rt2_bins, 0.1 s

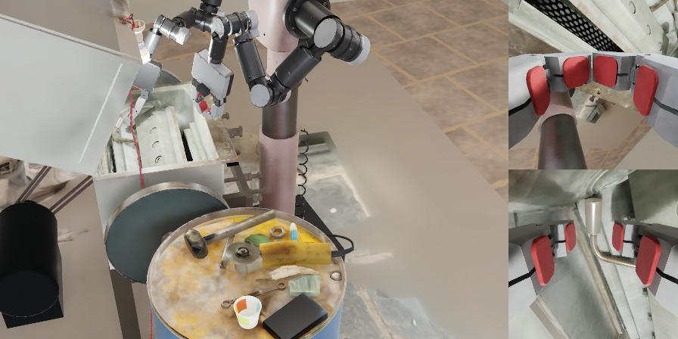R 553 -282 25, 42 -11 -90, -76 50 -42, 56. L 327 57 164, 5 -34 -94, 36 -87 34, 0. Base. Head -6 60. Camera 942 1856 1378, -32 -72 -61, -91 41 0

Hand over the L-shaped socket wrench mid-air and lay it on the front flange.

0 128 128 127 128 128 128 120 128 128 128 128 128 128 255 128 128 128 128 128
